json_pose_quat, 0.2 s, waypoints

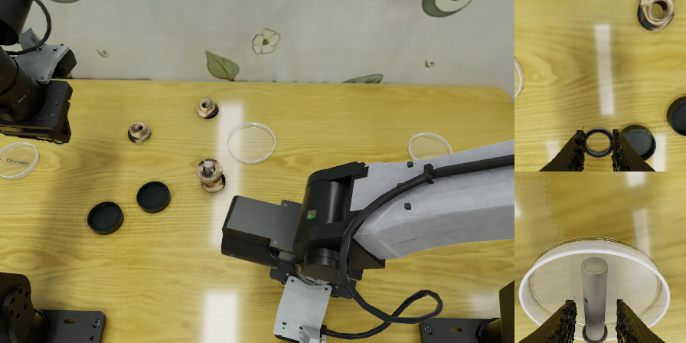R 97 -69 20, 22 -6 -97, 24 97 0, 28. L 254 296 122, 20 -1 -98, -6 -100 0, 20. Camera -86 1 564, 54 2 -84, 2 -100 0
{"right": {"position": [0.097, -0.069, 0.020], "rotation": [0.114, 0.121, 0.986, -0.016], "gripper": 0.028}, "left": {"position": [0.254, 0.296, 0.122], "rotation": [0.002, 0.994, -0.031, 0.103], "gripper": 0.020}}

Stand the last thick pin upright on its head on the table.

{"right": {"position": [0.097, -0.069, 0.021], "rotation": [0.111, 0.122, 0.986, -0.017], "gripper": 0.000}, "left": {"rotation": [0.003, 0.994, -0.029, 0.106], "gripper": 0.000}}
